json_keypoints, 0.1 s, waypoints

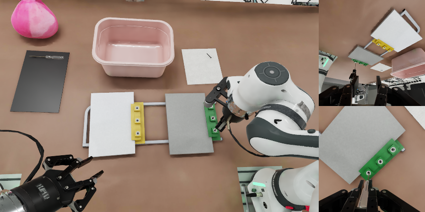R 229 -330 129, -4 -5 -100, 72 -70 1, 10. L 65 97 318, 46 -58 -67, 78 62 0, 38. Camera 10 -9 859, 37 -11 -92, -4 -99 10
{"right": {"points": [233.8, -324.3, 248.5, 218.1, -319.7, 128.7, 239.6, -340.8, 128.9]}, "left": {"points": [9.5, 166.6, 397.9, 87.8, 114.7, 317.8, 42.7, 78.9, 317.7]}}

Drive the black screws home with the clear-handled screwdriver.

{"right": {"points": [235.1, -323.8, 244.0, 224.3, -319.4, 124.2, 230.7, -338.3, 124.6]}, "left": {"points": [8.9, 166.3, 397.9, 87.1, 114.3, 317.9, 42.0, 78.6, 317.6]}}
